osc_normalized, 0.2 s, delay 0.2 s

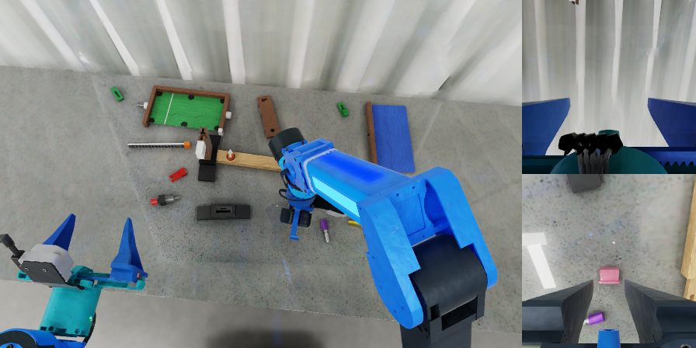R 356 -70 38, 1 0 -100, 98 -17 1, 35. L 246 236 276, 99 -5 -9, 4 100 -5, 84. Camera 138 -2 750, 38 2 -92, 4 -100 0

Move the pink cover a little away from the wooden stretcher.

[0.004, 0.000, -0.039, 0.000, 0.000, 0.000, 0.13, 0.000, 0.000, 0.000, 0.000, 0.000, 0.000, -1.00]
